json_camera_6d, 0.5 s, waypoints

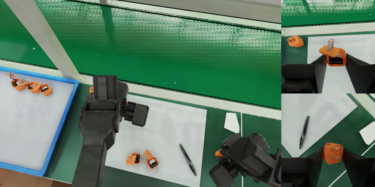R 260 194 588, -22 8 97, 81 -54 23, 31. L -63 41 628, 12 -10 99, 97 23 -10, 30. Camera 681, 0 -39 -92
{"right": {"position": [0.260, 0.194, 0.588], "rotation": [-0.545, -0.837, -0.055, 0.809, -0.542, 0.230], "gripper": 0.031}, "left": {"position": [-0.063, 0.041, 0.628], "rotation": [0.213, -0.969, -0.126, 0.969, 0.226, -0.098], "gripper": 0.030}}

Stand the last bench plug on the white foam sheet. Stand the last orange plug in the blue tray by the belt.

{"right": {"position": [0.155, 0.215, 0.583], "rotation": [-0.737, -0.661, -0.143, 0.601, -0.737, 0.311], "gripper": 0.000}, "left": {"position": [-0.211, 0.010, 0.632], "rotation": [-0.367, -0.918, -0.147, 0.907, -0.388, 0.160], "gripper": 0.019}}
